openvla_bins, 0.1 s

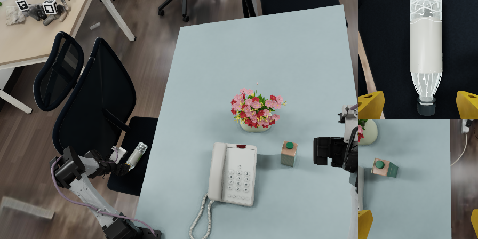R 394 72 601, 35 -1 93, 93 1 -35, 94. L -304 228 1365, 37 -4 93, 83 45 -31, 68. Camera 974, -33 -47 -82

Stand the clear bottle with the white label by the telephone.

128 128 128 128 128 128 255 129 129 130 127 128 127 186
